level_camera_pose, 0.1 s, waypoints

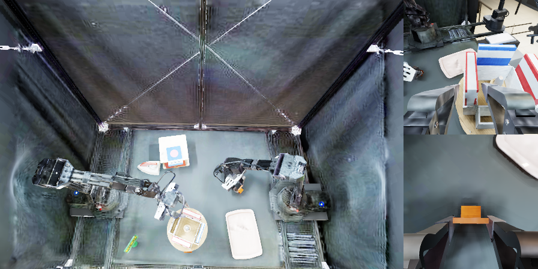R 225 1228 287, 36 87 -34, -69 0 -72, 37. L -51 994 136, 77 54 -33, -37 -4 -93, 31. Camera 1256, 2 90 44, 100 -2 0
R556807322536587466431500428037 L487748284577554467463496407031

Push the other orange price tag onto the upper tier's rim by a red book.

R556801322536587466430500428000 L483745286577555466462496407032
